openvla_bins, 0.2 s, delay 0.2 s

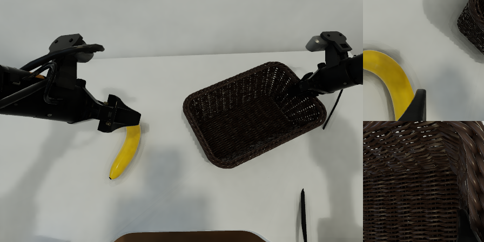R 287 -76 497, -40 18 90, 88 -21 43, 12. L -120 -15 363, 56 14 82, 79 20 -58, 88. Camera 486, -3 -54 -84

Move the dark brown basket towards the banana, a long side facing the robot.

107 132 127 128 138 144 0 124 139 136 125 111 131 200
